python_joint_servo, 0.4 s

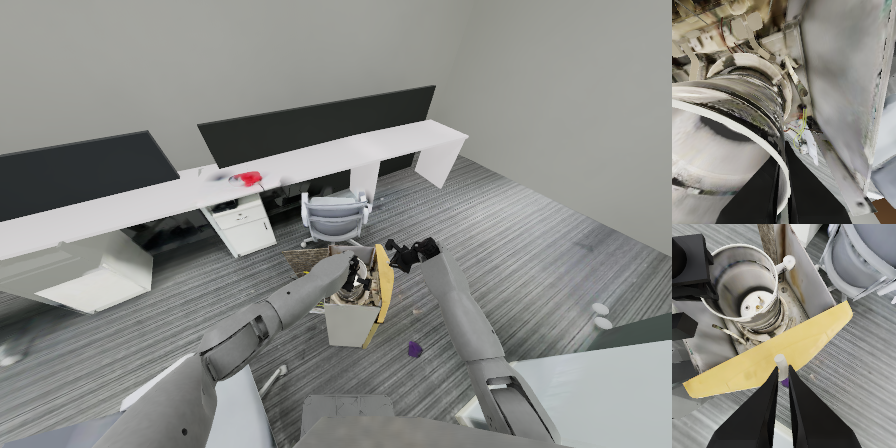R joints -11 -15 7 85 41 -33 74, 603 -187 951, 25 43 -87, 86 -51 0, 12. L joints 35 19 -63 -70 -44 25 77, 539 16 852, -3 2 -100, -94 34 4, 6. Torso joints -91. Base. Camera 159 59 1684, 69 0 -73, 0 -100 0
right.servo_j([-0.193, -0.263, 0.128, 1.491, 0.721, -0.582, 1.296])
right.gripper.move(0.012)
left.servo_j([0.609, 0.324, -1.104, -1.229, -0.770, 0.431, 1.345])
left.gripper.move(0.006)
torso.move(-0.091)
base.move(0.000, 0.000, 0.000)

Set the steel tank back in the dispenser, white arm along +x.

right.gripper.move(0.007)
left.servo_j([0.605, 0.316, -1.102, -1.215, -0.770, 0.424, 1.333])
left.gripper.move(0.000)
